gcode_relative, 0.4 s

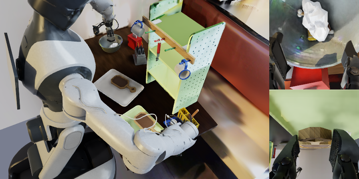R 332 -318 57, -10 55 -83, -98 -20 -1, 45. L 432 538 116, 1 0 -100, 23 97 0, 77. Camera -40 -735 1077, 31 57 -76, 88 -47 0

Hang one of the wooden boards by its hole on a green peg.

T1 G91 G1 X21.1 Y-1.0 Z50.3 A-4.3 B-8.4 C8.1 S0.0
T2 G91 G1 X37.9 Y-19.3 Z31.8 A-0.6 B-8.1 C6.5 S65.6
